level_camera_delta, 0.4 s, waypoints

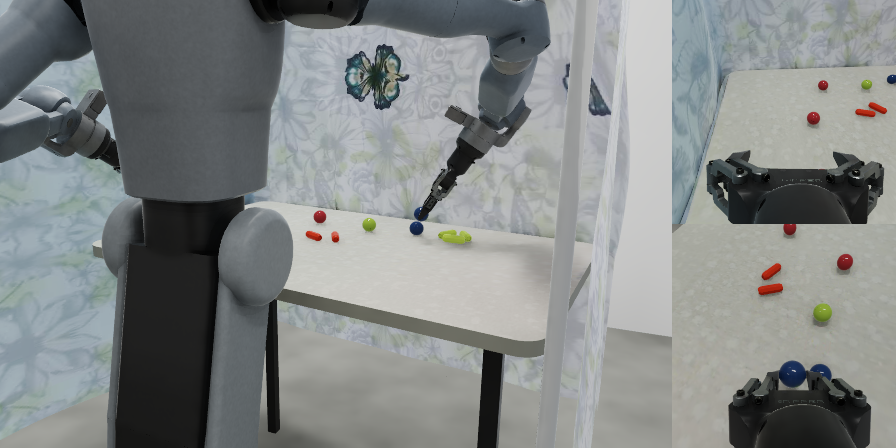R 198 287 1314, -53 84 10, 18 -1 98, 34. L -375 216 1280, 55 57 61, 76 -2 -65, 103. Camera 350, 0 23 97, 100 0 0

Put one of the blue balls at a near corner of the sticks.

R522524497499499500490
